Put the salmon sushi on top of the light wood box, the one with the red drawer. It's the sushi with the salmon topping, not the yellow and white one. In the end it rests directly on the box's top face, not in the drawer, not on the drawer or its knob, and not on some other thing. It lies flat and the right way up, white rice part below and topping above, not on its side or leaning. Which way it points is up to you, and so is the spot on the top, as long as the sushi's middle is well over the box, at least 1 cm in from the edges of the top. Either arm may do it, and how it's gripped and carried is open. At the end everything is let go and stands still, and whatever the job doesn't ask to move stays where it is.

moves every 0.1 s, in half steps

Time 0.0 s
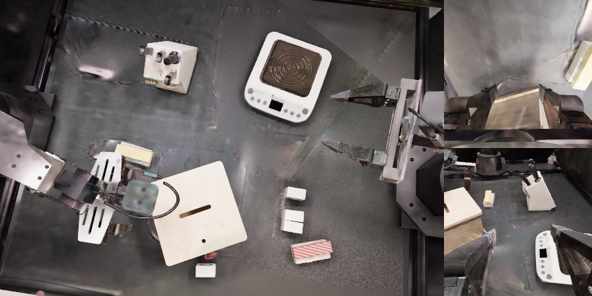C578 R537624287406526524523493597064 L454663257523596484514513598063

R501502492498498498500 L496492502
R504504483496496499500 L495484505
R508516453487486492500 L464472517
R512528422480478484500 L439460528
R517540399479470475500 L416462539
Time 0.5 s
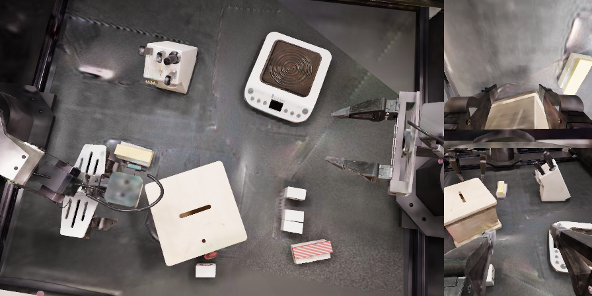C578 R538627278407534514514500599064 L446659260523596484513513598063

R522546390478466469500 L405472544
R525552392485466462500 L417482541
R523548394488466457500 L432488533
R519544399498468454500 L458496521
R518546405504468451500 L475500513
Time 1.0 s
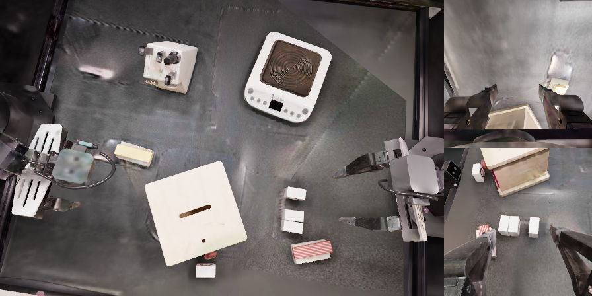C578 R545640254423563487492511599064 L431655267523596483514514598063

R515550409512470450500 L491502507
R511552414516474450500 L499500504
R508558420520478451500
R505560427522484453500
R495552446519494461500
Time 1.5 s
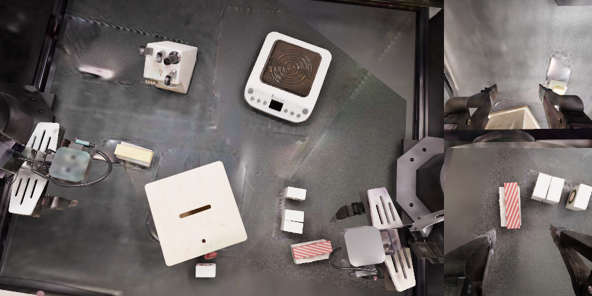C578 R549656237457589487479505598064 L430655268523596483514514598063

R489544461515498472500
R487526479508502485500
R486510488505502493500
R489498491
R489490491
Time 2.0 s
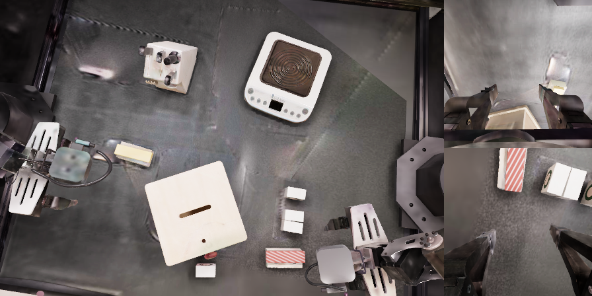C578 R548663234468594493481501598064 L430655268523596483514514598063

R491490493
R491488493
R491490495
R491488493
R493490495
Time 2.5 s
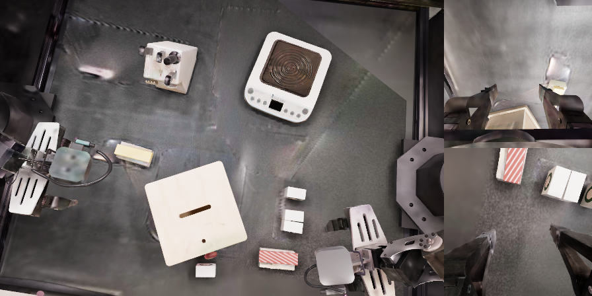C578 R547662234467594493481501598064 L430655268523596483514513598063

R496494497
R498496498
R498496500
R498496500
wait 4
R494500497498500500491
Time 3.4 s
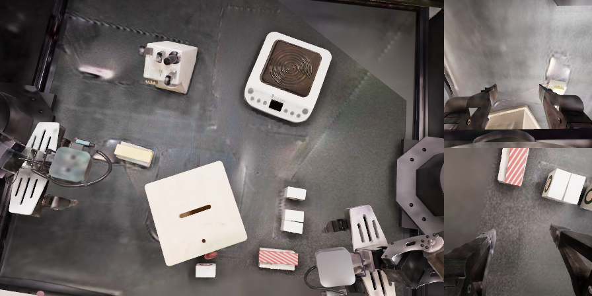C578 R547661233467594492480501598062 L430655268523596483514513598063

R483500494498502500491
R462502489499514504495
R446506485501524506500
R435508482501532510500
R433510480502534512500
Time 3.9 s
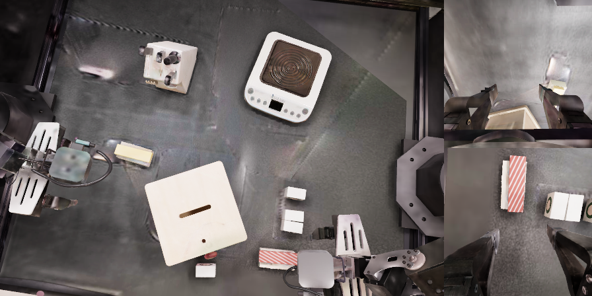C578 R536661231461592497498502600056 L430655268523596484514513598063

R435524480501524508500
R437536484503516506500
R446552491502508502500
R453560498
R466556504
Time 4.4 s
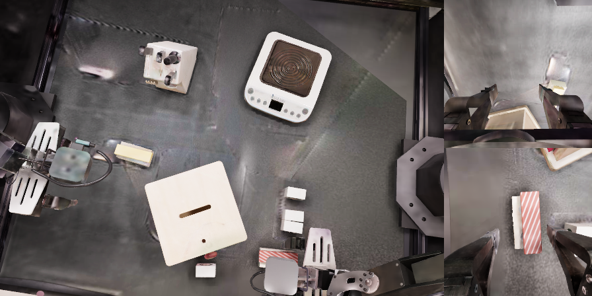C578 R524670227458591501506502600056 L430655268523596484514513598063

R475548507
R485530506
R493518505
R497512508
R497506506
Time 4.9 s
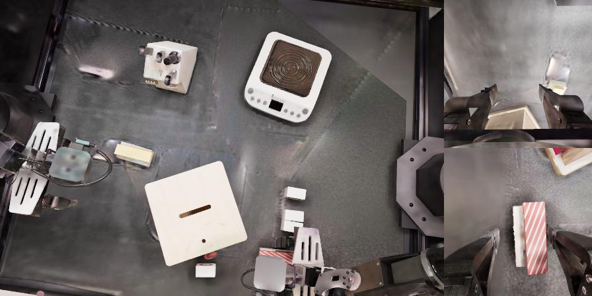C578 R521674227458591501506502600056 L430655268523596484514513598063

R499504508
R501504508
R501504506
R501504508
R501504506
R501504504
R502504502
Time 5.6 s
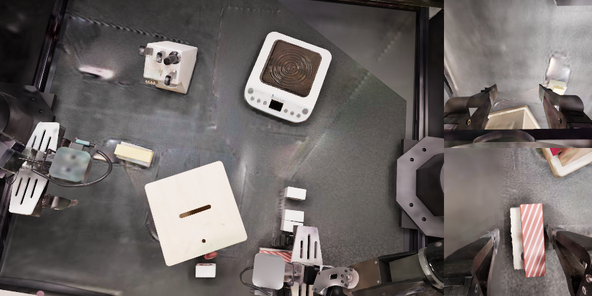C578 R521675228458591501507502600056 L430655268523596484514513598063

R502502502
hold
hold
R502502502500500500460
R500500502500500500460
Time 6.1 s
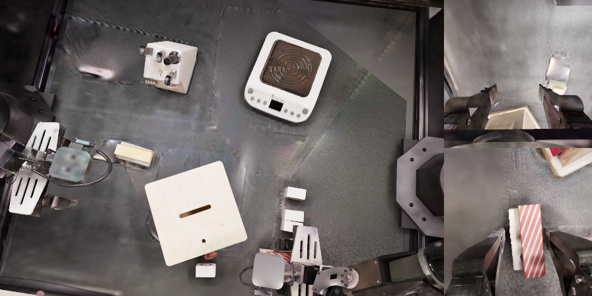C578 R521675228458591501507502600039 L430655268523596484514513598063

R502500502500498500460
R502500502500500500464
R502500502500500500464
R502500502502500500464
R500490500
R502480500
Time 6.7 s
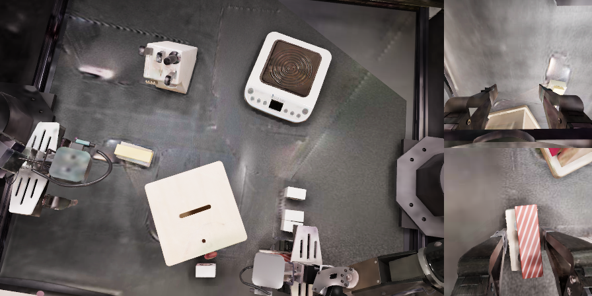C578 R521675228458591502507501600036 L430655268523596484514513598063

R500442500
R496400497
R484368498496508502490
R474352499495514505490
R459352509495520505490
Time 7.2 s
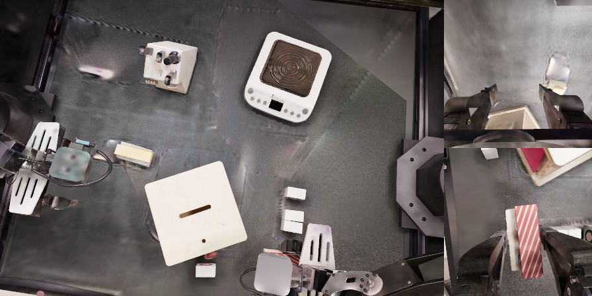C578 R520654230460591505512500599036 L430655268523596484514513598063

R446356521497524504490
R422378534497526504490
R405394544497526504490
R390438556499524504490
R383472561498524502490
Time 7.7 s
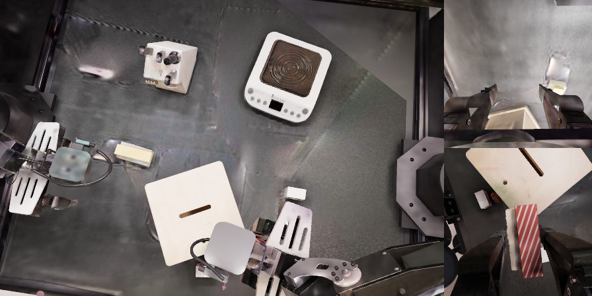C578 R503635240461591512531501595036 L430655268523596484514513598063

R386504557499518504490
R396522552499514504490
R420528536499508504490
R439524524
R459512507
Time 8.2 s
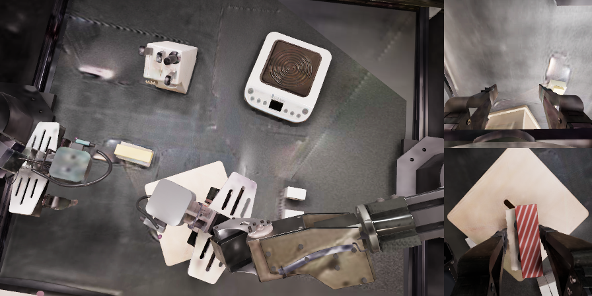C578 R486643251463592516539500592036 L430655268523596484514513598063

R472498502
R481488496
R483484496
R485484496
R487484496
R487482496
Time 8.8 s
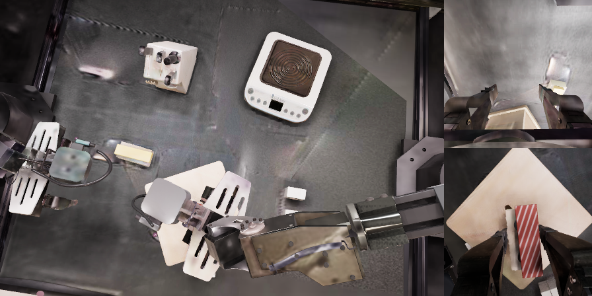C578 R485644251462591515539501592036 L430655268523596484514513598063

R487484496
R490488497
R494492499
R498494500
hold
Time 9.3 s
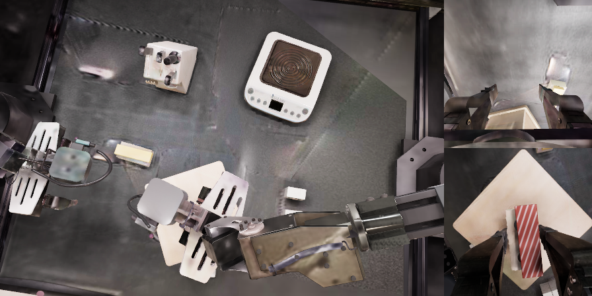C578 R483642251461591515539502592036 L430655268523596484514513598063

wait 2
R500504498
R498510498
R500520498
R502532500
R506536501
R510536503
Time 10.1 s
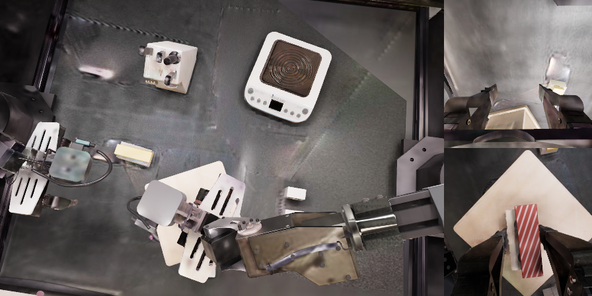C578 R482645250459590514538503592036 L430655268523596484514513598063

R509528505
R508524503
R509518505
R510514503
R509514505
R508514503
